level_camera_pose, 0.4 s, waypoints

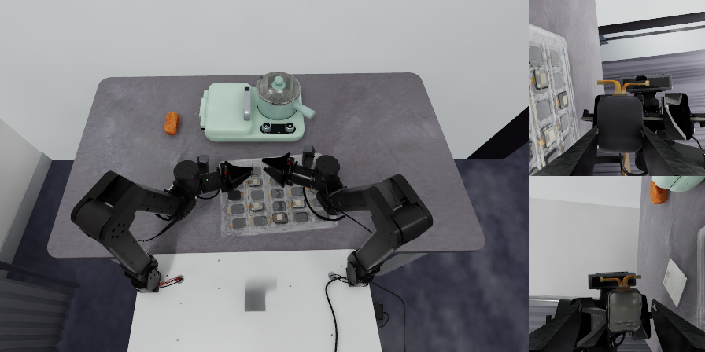R 18 747 443, -93 6 36, 8 99 6, 54. L -36 758 425, 93 8 35, 11 -99 -8, 34. Camera 916, 1 88 48, 100 -2 0
R505687361407506536508599506054 L491690356593508535511401492034

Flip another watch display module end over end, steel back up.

R502686362409500542499600499055 L492686359590501543501400500028
